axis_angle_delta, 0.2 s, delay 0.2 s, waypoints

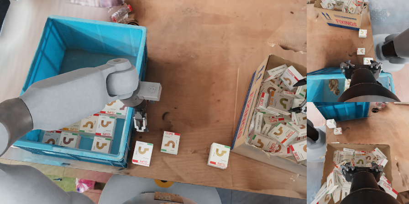R 495 -434 225, 8 33 -94, 97 -23 0, 102. L 358 74 258, -4 -26 -96, -100 8 2, 101. Camera 82 34 1177, 34 4 -94, 11 -99 0

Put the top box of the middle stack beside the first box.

right position: 0.0 0.0 -0.1; gripper: 10.2
left position: 2.9 5.8 2.7; rotation: 0.06 -0.62 0.78 1.2; gripper: 10.2
